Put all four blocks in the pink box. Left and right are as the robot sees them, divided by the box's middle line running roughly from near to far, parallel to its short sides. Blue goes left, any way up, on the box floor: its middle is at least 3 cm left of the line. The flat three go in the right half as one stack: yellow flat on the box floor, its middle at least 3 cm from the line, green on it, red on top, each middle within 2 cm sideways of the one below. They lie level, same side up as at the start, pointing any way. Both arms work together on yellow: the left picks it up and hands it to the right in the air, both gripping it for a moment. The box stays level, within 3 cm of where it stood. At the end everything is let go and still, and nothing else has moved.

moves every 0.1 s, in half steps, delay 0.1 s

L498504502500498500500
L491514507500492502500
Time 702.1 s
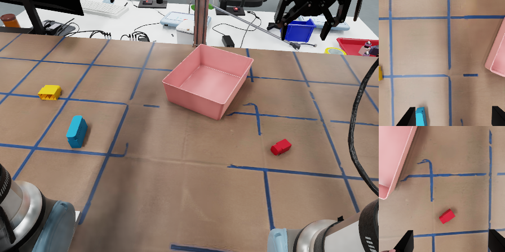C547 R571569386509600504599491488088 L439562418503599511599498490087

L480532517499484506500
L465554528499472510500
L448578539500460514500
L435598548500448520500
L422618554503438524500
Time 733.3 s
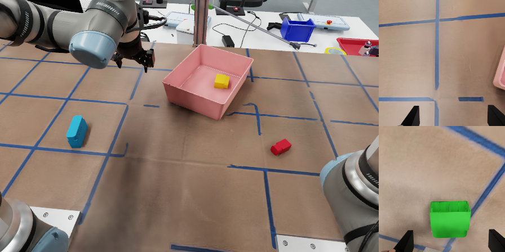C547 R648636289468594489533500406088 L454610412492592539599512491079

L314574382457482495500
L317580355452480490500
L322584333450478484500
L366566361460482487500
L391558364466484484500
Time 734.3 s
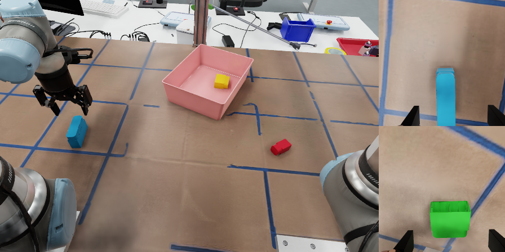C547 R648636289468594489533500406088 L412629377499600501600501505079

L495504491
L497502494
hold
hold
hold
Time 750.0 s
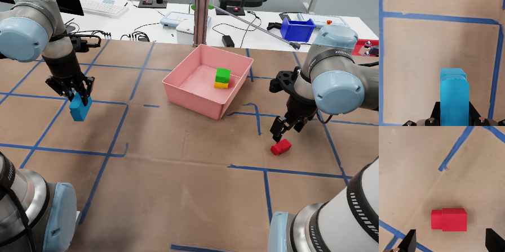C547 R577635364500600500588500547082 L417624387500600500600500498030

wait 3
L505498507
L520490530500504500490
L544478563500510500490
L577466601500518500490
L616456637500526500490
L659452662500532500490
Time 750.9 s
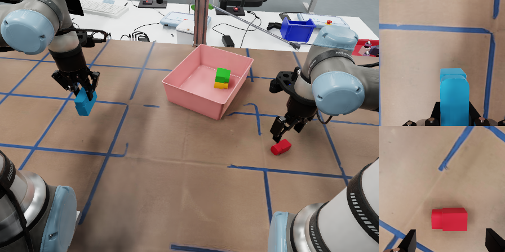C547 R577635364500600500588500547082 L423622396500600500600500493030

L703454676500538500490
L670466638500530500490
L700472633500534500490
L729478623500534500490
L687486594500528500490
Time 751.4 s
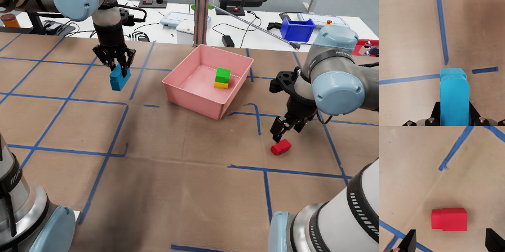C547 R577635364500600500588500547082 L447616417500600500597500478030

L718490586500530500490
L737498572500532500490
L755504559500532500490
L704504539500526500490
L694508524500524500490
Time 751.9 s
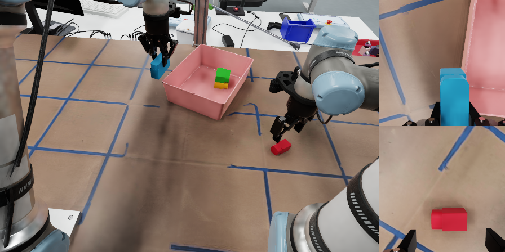C547 R577635364500600500588500547082 L485615431500600500592500461030

L667510512500520500490
L634510506500516500490
L595508502500512500490
L559506501500506500490
L530504500
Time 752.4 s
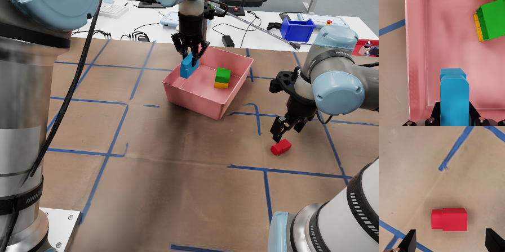C547 R577635364500600500588500547082 L504616432500600500588500453030

L514502500
L506502499
hold
hold
hold
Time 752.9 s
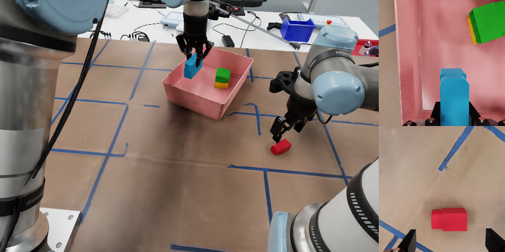C547 R577635364500600500588500547082 L507616432500600500588500452030

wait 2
R500506500 L500512500
R500510500 L500524500
R500516500 L500534500
R502520500 L500544500
R502522498 L500548500
R502522498 L500546500
R502522498 L500548500
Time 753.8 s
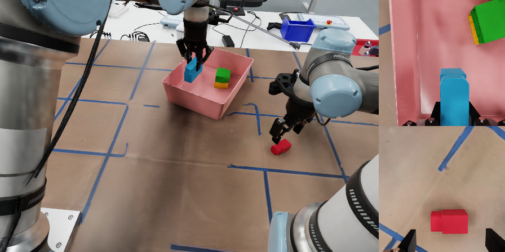C547 R577638364500600500588500547082 L507621432500600500588500452030

R500522498 L500548500
R500522500 L500550498
R500522500 L500550498
R500524500 L500550498
R500522500 L498548498
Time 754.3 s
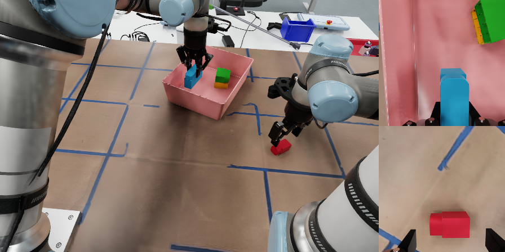C547 R578641364500600500588500547082 L507629432500600500588500452030

R500522498 L498548500
R500522498 L498548500
R500522498 L498548500
R500522500 L498550500
R500524500 L500550500
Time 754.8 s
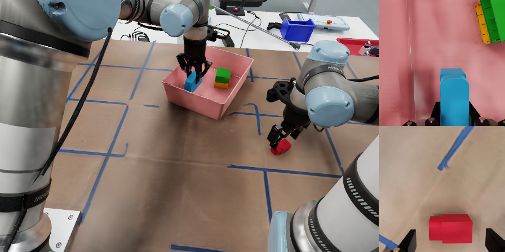C547 R578644364500600500588500547082 L507635432500600500588500452030

R500522500 L498548500
R500522500 L498540500
R500520498 L498534500
R500518498 L498526500
R500516498 L498520500
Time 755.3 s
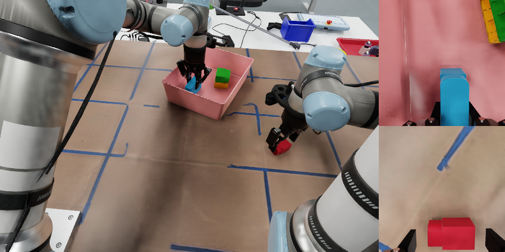C547 R578647364500600500588500547082 L507642432500600500588500452030

R500512498500500500460 L498514500500500500519
R500508500500500500460 L498510500500500500519
R500506500500500500460 L498508500500500500519
L498504500500500500519
R500502500500500500460 L498504500500500500516
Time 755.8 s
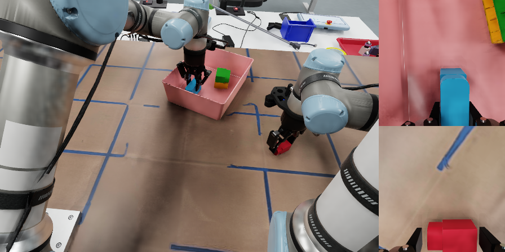C547 R578649364500600500588500547056 L507644432500600500588500452049

R500502498500500500460
R500490498498500500460 L500480500
R500480498498500500460 L500458500
R500460502 L500418500
R501440508500502500490 L502378502
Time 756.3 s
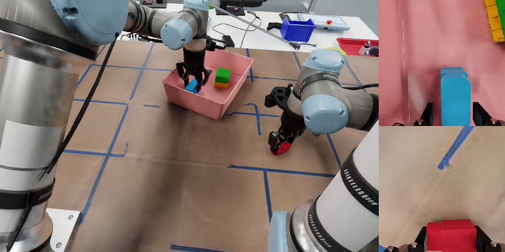C547 R577648364500600500588500547056 L507643432500600499588500452049

R499426524500506500490 L483360494500500500538
R497418539502508500490 L464352488500500500538
R492412553500512500490 L435360476500500500538
R492410563500512500490 L411370467502500500538
R491410572500514500490 L392382459500500500524
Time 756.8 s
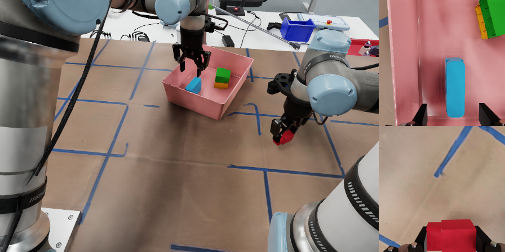C547 R577637369500600500590500544056 L502622431500600499588500452077

R491408574500514500490 L381388454500500500509
R491414572502512500490 L384398456
R492420565502512500490 L390406457
R494442549500508500490 L419430468
R496462533 L447454478
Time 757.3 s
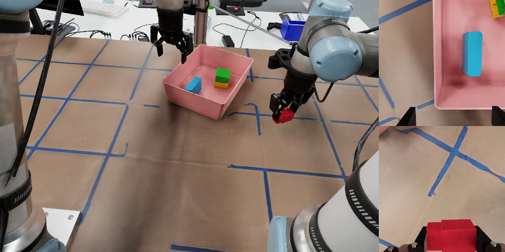C547 R576625378500600500592500538056 L486608425500600499588500452087

R496478519 L470472488
R497488508 L485484494
R499494504 L494490497
L498492496
L500494498
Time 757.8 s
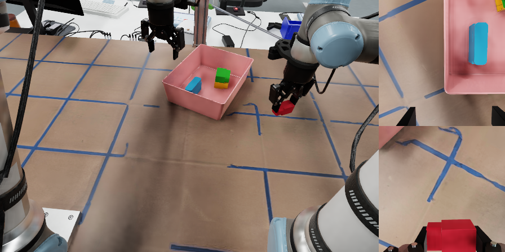C547 R575621381500600500593500537056 L481604423500600499588500452087

L500496498
hold
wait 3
R499500506500502500490
R494492531500506500490
R486484566500514500490
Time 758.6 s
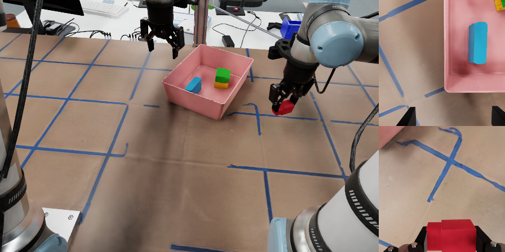C547 R575621382500600499593500536056 L481604423500600499588500452087

R473476610500522500490
R458470650500530500490
R442470684500538500490
R423474707500544500490
R402482722500550500490
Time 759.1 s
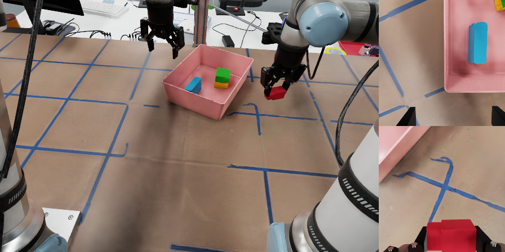C547 R570618402500600499597500523056 L481604423500600499588500452087

R385492724500552500490
R372502717500552500490
R364512702500550500490
R363520678500548500490
R370524651500542500490
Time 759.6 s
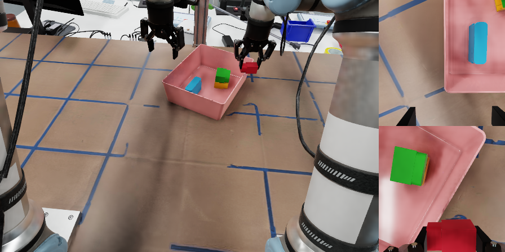C547 R552617434500600500600500496056 L481604423500600499588500452087

R388524619500536500490
R414520585500526500490
R442514553500516500490
R465508530500510500490
R482504514
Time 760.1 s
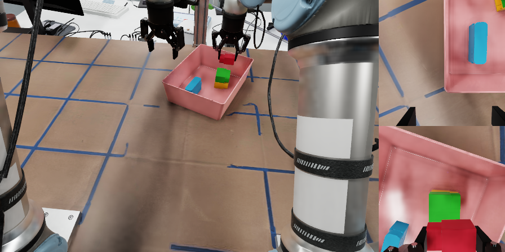C547 R539620448500600500598500482056 L481604423500600499588500452087

R491502507
R496500502
hold
hold
hold
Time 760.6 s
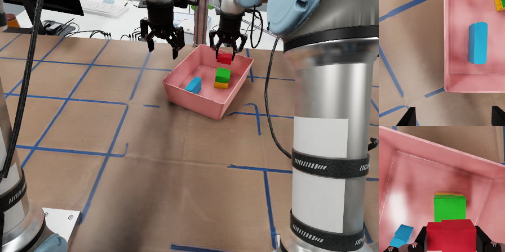C547 R538621450500600500598500480056 L481604423500600499588500452087

R500512500
R500524500
R500536500
R500540500
R500544498
R500546498
R500548498
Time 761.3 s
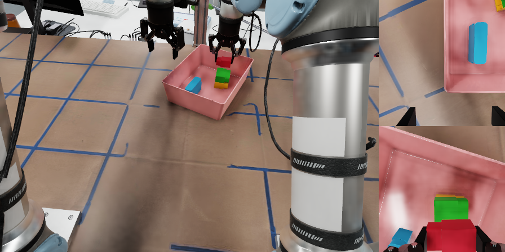C547 R538625450500600500598500480056 L481604423500600499588500452087

R502546498
R502540498
R502532498
R502526500
R502520500
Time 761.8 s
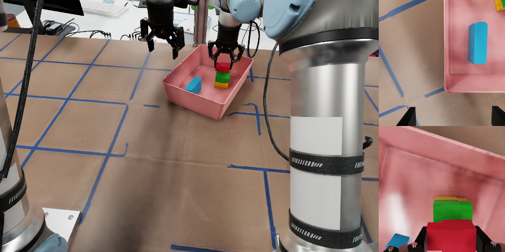C547 R537631450500600500598500480056 L481604423500600499588500452087

R502514500500500500520
R502510500500500500520
R502508498500500500520
R502506498500500500520
R502504498500500500518
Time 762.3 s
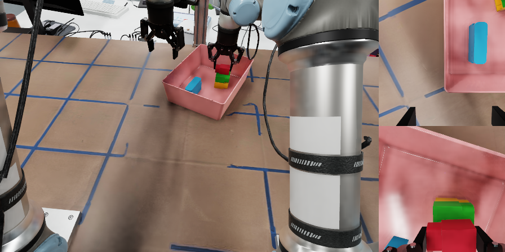C547 R537633450500600500598500480073 L481604423500600499588500452087

hold
R500478500
R500456500
R504420483
R508386471
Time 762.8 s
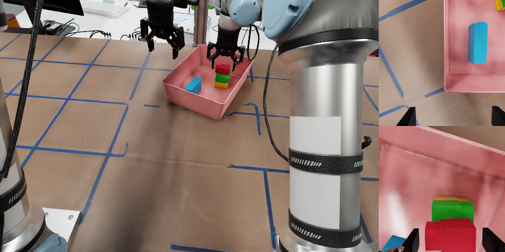C547 R538631449500600499598500480076 L481604423500600499588500452087

R516376438502500500512
R523376410502500500512
R528384388500500500512
R531388375500500500512
R531396377
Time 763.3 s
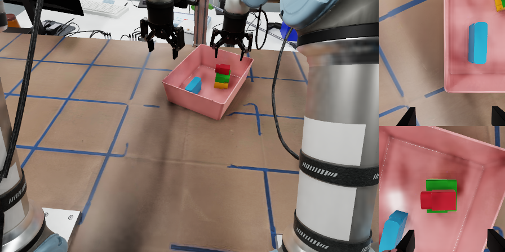C547 R540616440500600500598500480087 L481604423500600499588500452087

R530404381
R521430413
R513452442
R506472467
R502484484
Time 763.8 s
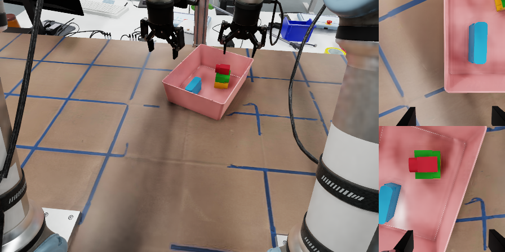C547 R544604425500600500598500480088 L481604423500600499588500452087

R501490492
R500492496
R500494498
R500496500
hold
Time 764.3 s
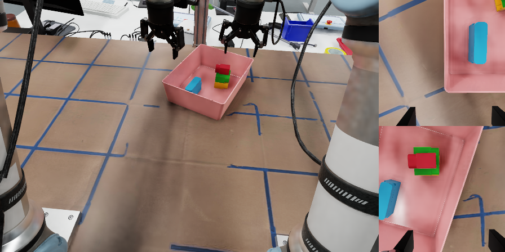C547 R544602423500600500598500480088 L481604423500600499588500452087

hold
hold
hold
hold
hold
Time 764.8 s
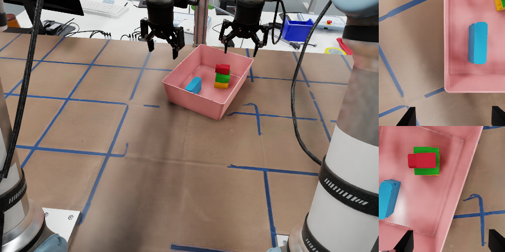C547 R544602423500600500598500480088 L481604423500600499588500452087

hold
hold
hold
hold
hold
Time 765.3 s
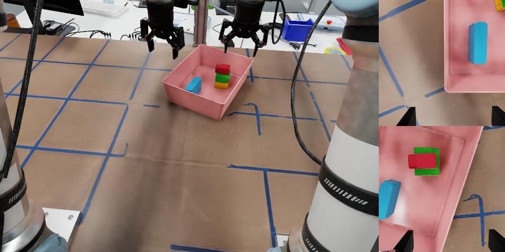C547 R544602423500600500598500480088 L481604423500600499588500452087

hold
hold
hold
hold
hold
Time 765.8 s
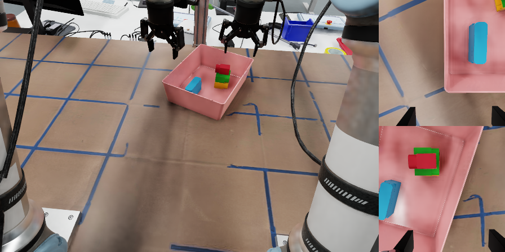C547 R544602423500600500598500480088 L481604423500600499588500452087

done
